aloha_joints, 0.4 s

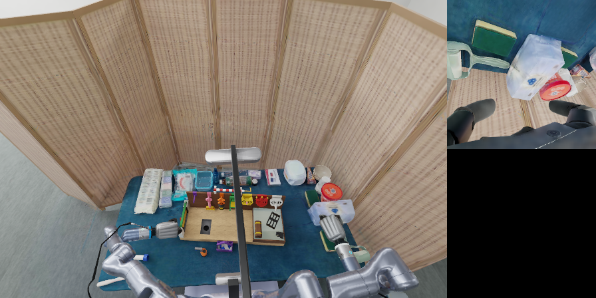R joints 11 -47 -8 -106 -85 89 -57, 310 -492 252, 41 -40 -82, 87 45 21, 63, tips -15 88 131, -23 143 135, -28 81 85, -45 82 78, -63 85 73. L joints -41 -83 19 -18 126 103 13, 393 290 130, 51 -7 -86, -14 -99 0, 26, tips -5 92 119, 14 120 146, 16 84 79, 34 90 74, 51 88 66. Camera -105 22 1252, 69 -2 -73, -5 -100 -2
[-0.708, -1.440, 0.337, -0.321, 2.191, 1.795, 0.224, 0.25, -0.005, 0.092, 0.119, 0.014, 0.120, 0.146, 0.016, 0.084, 0.079, 0.034, 0.090, 0.074, 0.051, 0.088, 0.066, 0.186, -0.817, -0.148, -1.857, -1.488, 1.551, -0.993, 0.60, -0.015, 0.088, 0.131, -0.023, 0.143, 0.135, -0.028, 0.081, 0.085, -0.045, 0.082, 0.078, -0.063, 0.085, 0.073]

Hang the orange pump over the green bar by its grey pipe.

[-0.742, -1.284, 0.356, -0.589, 2.212, 1.752, 0.321, 0.32, -0.005, 0.092, 0.119, 0.014, 0.120, 0.146, 0.016, 0.084, 0.079, 0.034, 0.090, 0.074, 0.051, 0.088, 0.066, 0.186, -0.817, -0.148, -1.857, -1.488, 1.551, -0.993, 0.65, -0.015, 0.089, 0.131, -0.023, 0.143, 0.135, -0.028, 0.082, 0.085, -0.045, 0.082, 0.078, -0.063, 0.085, 0.073]
